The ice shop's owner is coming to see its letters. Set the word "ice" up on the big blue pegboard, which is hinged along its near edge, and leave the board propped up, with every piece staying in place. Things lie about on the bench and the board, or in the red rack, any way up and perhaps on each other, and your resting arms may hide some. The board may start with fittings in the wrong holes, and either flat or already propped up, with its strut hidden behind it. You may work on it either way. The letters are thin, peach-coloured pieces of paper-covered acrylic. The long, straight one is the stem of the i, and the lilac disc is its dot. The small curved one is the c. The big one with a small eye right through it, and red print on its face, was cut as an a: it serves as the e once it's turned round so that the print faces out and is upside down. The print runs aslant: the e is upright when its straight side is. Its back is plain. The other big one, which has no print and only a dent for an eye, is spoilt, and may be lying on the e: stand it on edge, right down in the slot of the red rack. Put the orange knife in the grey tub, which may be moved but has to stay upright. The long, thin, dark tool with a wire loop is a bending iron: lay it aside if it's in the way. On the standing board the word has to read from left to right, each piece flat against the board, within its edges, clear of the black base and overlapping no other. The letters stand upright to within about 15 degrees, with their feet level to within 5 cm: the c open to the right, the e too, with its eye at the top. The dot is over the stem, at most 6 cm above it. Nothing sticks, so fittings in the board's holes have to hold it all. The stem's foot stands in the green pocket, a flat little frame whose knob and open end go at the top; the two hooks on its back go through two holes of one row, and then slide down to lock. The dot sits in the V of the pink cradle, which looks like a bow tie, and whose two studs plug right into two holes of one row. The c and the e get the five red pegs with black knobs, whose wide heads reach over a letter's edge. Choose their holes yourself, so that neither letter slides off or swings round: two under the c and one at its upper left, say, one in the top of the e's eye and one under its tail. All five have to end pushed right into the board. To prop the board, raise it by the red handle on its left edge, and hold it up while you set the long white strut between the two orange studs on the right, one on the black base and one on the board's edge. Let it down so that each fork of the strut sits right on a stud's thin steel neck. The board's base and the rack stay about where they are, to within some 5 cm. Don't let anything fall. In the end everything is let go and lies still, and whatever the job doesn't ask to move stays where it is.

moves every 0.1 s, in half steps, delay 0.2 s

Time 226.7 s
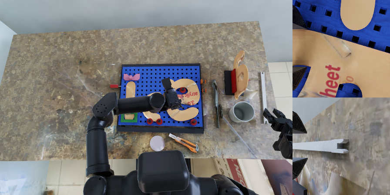C572 R656767312506570571400500509043e626679198 L513774318501600501596498527066e432691289

L500496510
L498492506
L500492502
L500496500
hold
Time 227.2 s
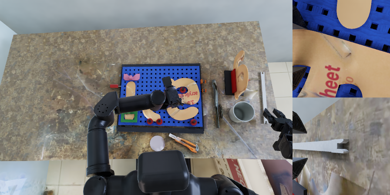C572 R656767312506570571400500509043e626679198 L513773319501600500596499527066e433691289

hold
L498500498502500502490
L500502500
L500506500
L498506500
L498508500
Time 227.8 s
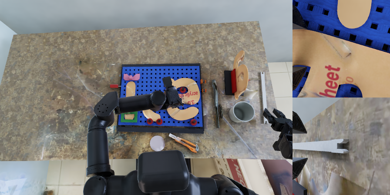C572 R656767312506570571400500509043e626679198 L513773319500600501596500527066e434691289

L498508500
L498508500
L498508500
L498508500
L498508500
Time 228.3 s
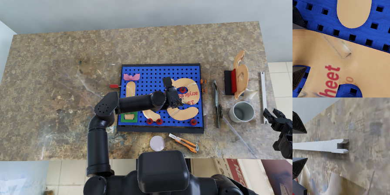C572 R656767312506570571400500509043e626679198 L513774319500600501596500527066e434691289

L500500500
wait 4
L498502490
L497502482
L495502478
L493504480
L495504488
L496502494
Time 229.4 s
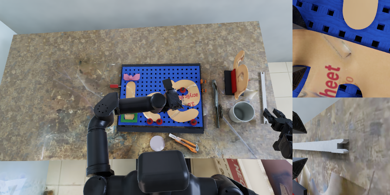C572 R656767312506570571400500509043e626679198 L513774316500600501596499527066e433691289

L496502496
L496504498
L498504498
L498502498
L498502498
L498502498
L498502498
L498504498
L498502498
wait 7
L498502500500500500514
L498502500500500500509
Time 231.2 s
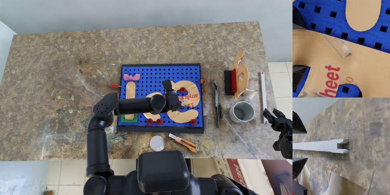C572 R656767312506570571400500509043e626679198 L513774315500600501596500527066e432692289

L500502500500500500507
hold
L502498504
L502498504
L502498504
